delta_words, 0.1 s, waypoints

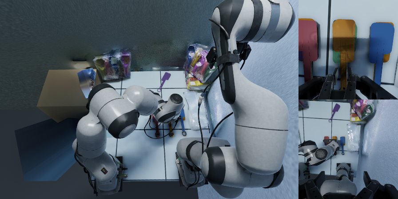R 293 569 463, 0 100 0, 100 0 7, 90. L 135 1154 439, 0 100 -1, 99 0 10, 29. Camera 1183, -1 88 48, 100 1 0

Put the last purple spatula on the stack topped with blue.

R right 0 tipaway 0 L left 2 up 9 tipaway 0 open 1
